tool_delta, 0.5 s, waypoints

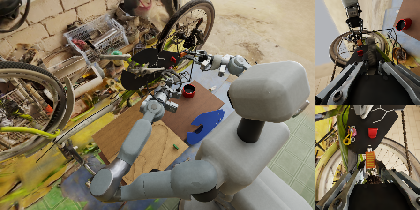R 163 834 898, -94 -1 33, 1 -100 0, 28. L 83 848 728, 34 28 90, -22 95 -21, 16. Camera 1436, 0 84 55, 100 0 0

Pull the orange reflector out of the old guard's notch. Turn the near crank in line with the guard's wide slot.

R499474459509497509472 L501432499496498504484
